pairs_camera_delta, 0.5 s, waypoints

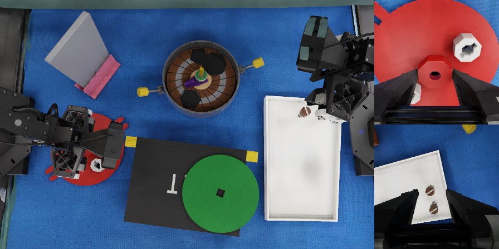R 242 -70 645, -27 12 95, 28 -94 20, 37. L -239 53 778, 2 21 98, -14 97 -21, 44. Camera 792, -2 -21 -98

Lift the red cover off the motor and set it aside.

R: position x=+0 y=+0 z=+0 rotation rx=+0.1 ry=-0.1 rz=+0.1 grip=+1 | L: position x=-3 y=+0 z=+2 rotation rx=+0.2 ry=-0.6 rz=+0.0 grip=-41
